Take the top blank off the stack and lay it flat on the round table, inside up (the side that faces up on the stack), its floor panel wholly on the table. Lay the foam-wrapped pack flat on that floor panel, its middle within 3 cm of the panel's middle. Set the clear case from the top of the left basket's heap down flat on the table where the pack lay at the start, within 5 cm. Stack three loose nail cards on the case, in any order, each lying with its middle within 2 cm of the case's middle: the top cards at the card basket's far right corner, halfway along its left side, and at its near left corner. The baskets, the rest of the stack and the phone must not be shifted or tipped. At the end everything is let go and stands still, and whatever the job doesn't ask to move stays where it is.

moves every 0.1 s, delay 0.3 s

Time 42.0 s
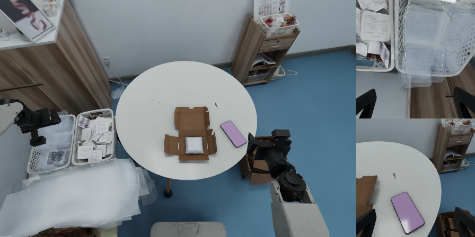C559 R581650328502536593600500498089e573640169 L359667348489594532405499468088e363568233 E500558

L497507503
L500508502
L500509501
L500510501
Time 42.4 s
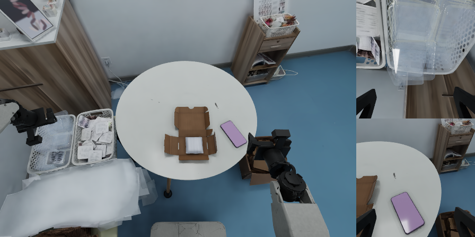C559 R581650328502536593600500498089e573640169 L355668350488594533406500467088e364569234 E500558

L499509502
L500508501
L501504501
L500502499
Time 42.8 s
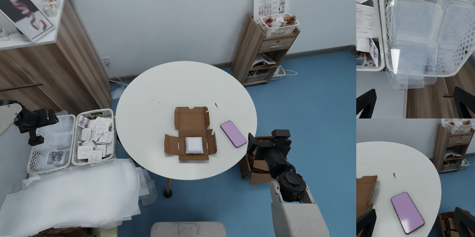C559 R581650328502536593600500498089e573640169 L354671350488594532406499467088e365570236 E500558

hold
L499501499
hold
hold
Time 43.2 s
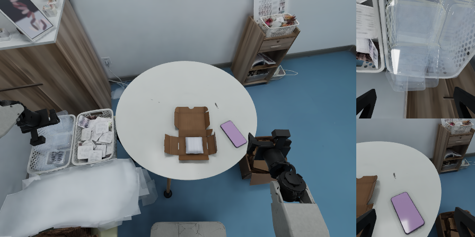C559 R581650328502536593600500498089e573640169 L355673351488594532406500467088e365572237 E500558

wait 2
L498511502501500501500
L497520504
L500519501500500500500
L504517502
L502513505501500500500
L498511506
L501510504
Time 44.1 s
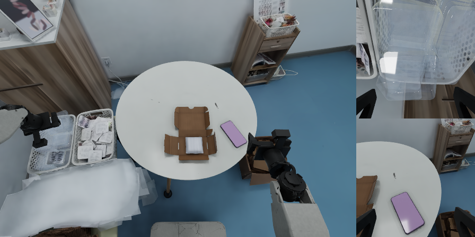C559 R581650328502536593600500498089e573640169 L354679351488594533406500467088e367574239 E500558

L501509503
L501508503
L501508503
L501507503
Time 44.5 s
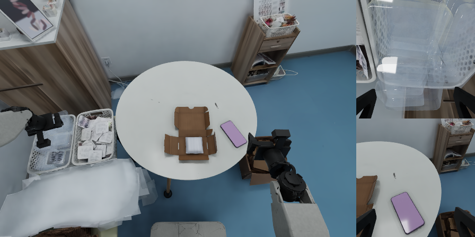C559 R581650328502536593600500498089e573640169 L353683353487593534406499466088e368577241 E500558

L502506503
L501504502501500500460
L501502501501500500460
L501501499500500500460
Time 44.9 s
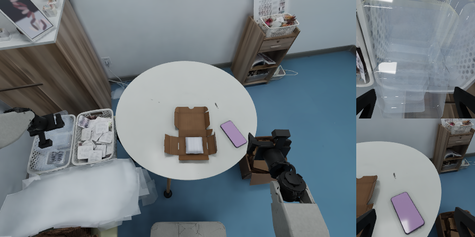C559 R581650328502536593600500498089e573640169 L353685354487593534406499466088e369578242 E500558

L501500499500500500460
L501501499500500500460
L500501500500500500460
hold
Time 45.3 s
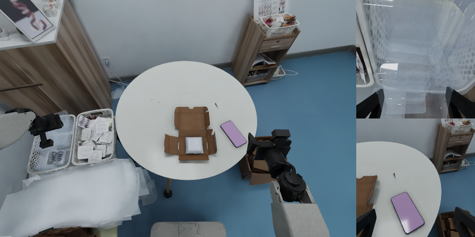C559 R581650328502536593600500498089e573640169 L353686354487593535406499466070e369579242 E500558

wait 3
L500493499
L500486499
L500475501
L496466502
L507467506500494499490
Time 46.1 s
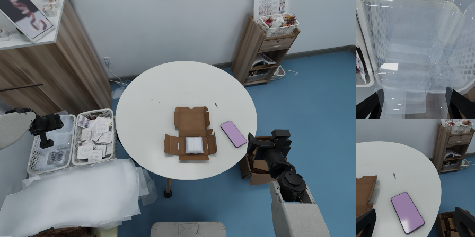C559 R581650328502536593600500498089e573640169 L354685354487593535406499467070e369578241 E500558

L520472509500490497490
L533488509499490496490
L541500509499491496490
L542505510499491497490
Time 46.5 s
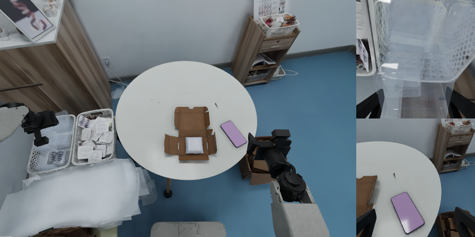C559 R581650328502536593600500498089e573640169 L354674353484594532409498458070e367575240 E500558

L543506509499491496490
L541505509499491496490
L539504509499491496490
L538505508499490497490
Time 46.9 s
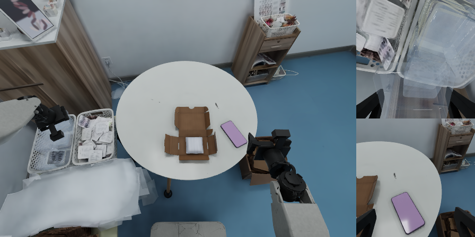C559 R581650328502536593600500498089e573640169 L369676355484595527416501446070e369577243 E500558

L540505508499490497490
L542506508499491496490
L541506508499491496490e514520512
L540505508499490496490e516521512
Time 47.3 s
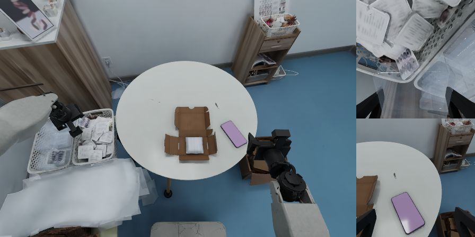C559 R581650328502536593600500498089e573640169 L383678358483596522425503433070e373582248 E500558

L541509505498490496490
L541510504497491496490
L541507507498491496490
L540504509499490497490
